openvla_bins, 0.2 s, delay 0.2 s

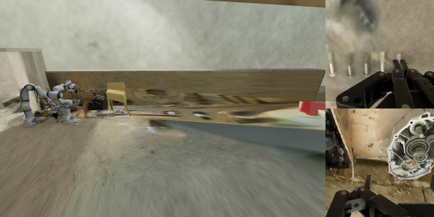R -1760 -295 2992, -9 62 78, -98 7 -16, 88. L -2015 191 2851, 0 93 36, -98 7 -18, 5. Camera 1229, 0 -93 -36

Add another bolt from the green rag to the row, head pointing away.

128 128 128 128 128 128 255 128 128 128 128 128 128 0
